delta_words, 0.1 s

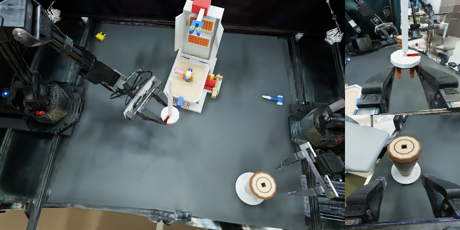R 328 705 81, -83 50 -26, -27 5 96, 66. L -5 657 262, 82 0 -57, -57 -1 -82, 34. Camera 802, 1 93 38, 100 -1 0

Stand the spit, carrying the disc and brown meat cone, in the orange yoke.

R left 6 down 14 away 2 tipaway 3 ccw 1 tipleft 1 open 1 L right 0 close 34
